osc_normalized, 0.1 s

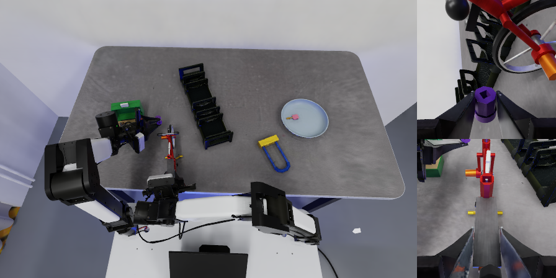R 162 159 107, 86 12 -50, 14 -99 0, 24. L 367 233 108, 58 -75 -32, -34 13 -93, 21. Camera -87 15 852, 46 2 -89, 3 -100 -1

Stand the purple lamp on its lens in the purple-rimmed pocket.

[0.000, 0.000, 0.000, 0.000, 0.000, 0.000, 1.00, 0.007, 0.051, -0.017, -0.128, 0.068, 0.110, 1.00]
